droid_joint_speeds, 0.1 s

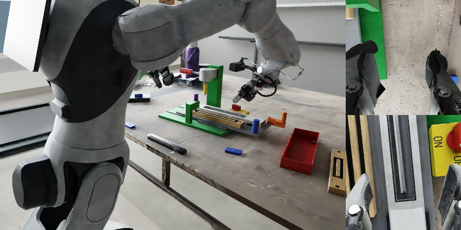R joints 27 -75 -77 -53 -21 -57 -38, 538 -154 123, -2 65 -76, 100 4 1, 72. L joints -41 -41 39 -127 -1 -14 -34, 313 66 185, 7 -50 -86, -99 -11 -2, 45. Camera -370 -711 445, 64 68 -36, 73 -68 0

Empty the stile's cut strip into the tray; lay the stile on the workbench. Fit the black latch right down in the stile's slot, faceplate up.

[-0.08, -0.03, 0.10, 0.00, -0.01, 0.01, 0.06, 0.40, 0.33, -0.72, -0.10, -0.22, -0.05, 0.78, 0.03, 0.63]
